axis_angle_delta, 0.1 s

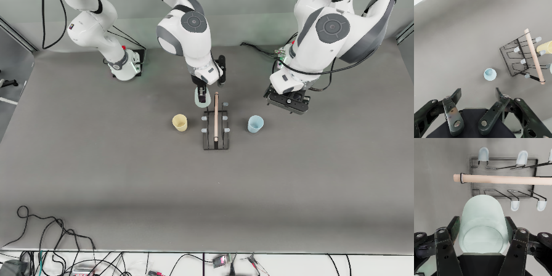R 340 -14 241, 0 0 -100, 100 0 0, 65. L 439 294 292, 0 0 -100, -41 -91 0, 85. Camera 802 33 940, -34 -4 -94, 0 100 -4

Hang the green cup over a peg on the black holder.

right position: 0.3 -0.1 -0.2; rotation: -0.77 0.11 -0.63 0.6; gripper: 2.5
left position: 0.2 -0.1 -0.1; rotation: 0.50 0.76 -0.43 0.2; gripper: 8.5
